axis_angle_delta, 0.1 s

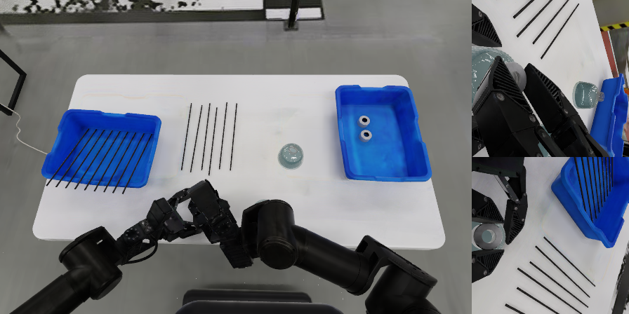R 355 127 76, 57 42 -71, 58 -81 -1, 34. L 360 116 22, 56 -67 -50, -77 -64 0, 80. Camera 151 -1 856, 39 4 -92, 3 -100 -3

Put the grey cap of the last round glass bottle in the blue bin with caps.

right position: 0.0 -0.1 0.0; rotation: -0.03 -0.04 1.00 13.5; gripper: 2.0
left position: -0.2 0.0 -0.2; rotation: 0.53 0.83 -0.19 0.3; gripper: 6.0
